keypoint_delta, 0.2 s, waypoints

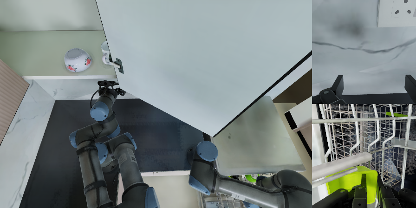R 631 1386 124, 6 76 64, -2 -64 76, 15. L -247 753 564, 0 52 86, 100 0 0, 88. Camera 1069, 0 86 50, 100 0 0

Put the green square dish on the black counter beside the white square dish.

R499500500500491511500510488 L500500500504500500495500500
